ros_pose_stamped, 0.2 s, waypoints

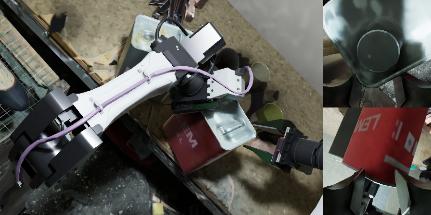R 287 -259 257, 35 45 -82, -93 6 -37, 50. L 339 -105 214, 12 -73 -67, -99 -11 -5, 46. Camera -70 177 870, 47 -27 -84, 17 -90 39
right_pose: {position: {x: 0.2869, y: -0.2585, z: 0.2567}, orientation: {x: -0.685, y: 0.663, z: 0.032, w: 0.300}}
right_gripper: {position: 0.0495}
left_pose: {position: {x: 0.3391, y: -0.1047, z: 0.2136}, orientation: {x: 0.676, y: -0.617, z: 0.317, w: 0.250}}
left_gripper: {position: 0.0461}

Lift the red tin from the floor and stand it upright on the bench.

right_pose: {position: {x: 0.2928, y: -0.2432, z: 0.2858}, orientation: {x: -0.684, y: 0.645, z: 0.044, w: 0.339}}
right_gripper: {position: 0.0435}
left_pose: {position: {x: 0.3297, y: -0.1299, z: 0.2438}, orientation: {x: 0.664, y: -0.616, z: 0.340, w: 0.253}}
left_gripper: {position: 0.0400}
